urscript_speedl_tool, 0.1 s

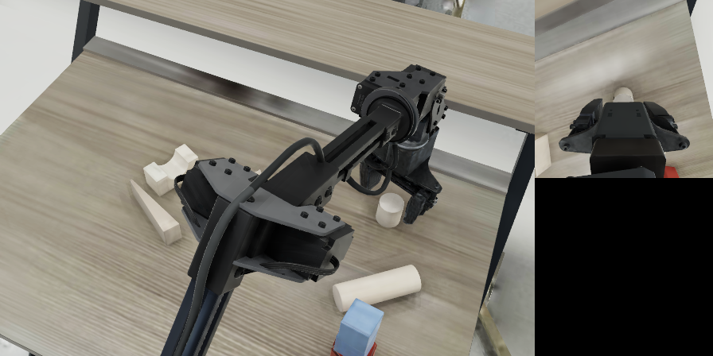R 141 556 428, 1 100 0, 70 0 -72, 55. Camera 603, 0 78 63, 100 0 0

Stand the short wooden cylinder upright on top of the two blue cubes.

speedl(in_tool([-0.002, 0.001, 0.075, 0.00, 0.03, 0.00]), a=5)
rq_move(2)
